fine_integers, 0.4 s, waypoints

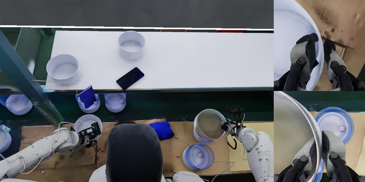R 326 -556 336, 64 11 -76, 3 -99 -12, 7. L 303 177 175, 20 -50 -84, -94 -35 -1, 9. Camera -7 26 1354, 47 -9 -88, -6 -100 7
32577,-55561,33565,-28363,237,-10290,736,30325,17727,17487,22551,-15635,6705,855

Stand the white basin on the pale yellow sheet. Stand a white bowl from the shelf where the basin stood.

29829,-63568,34927,-29053,4624,-10829,0,29586,23544,12288,23218,-14660,6913,0
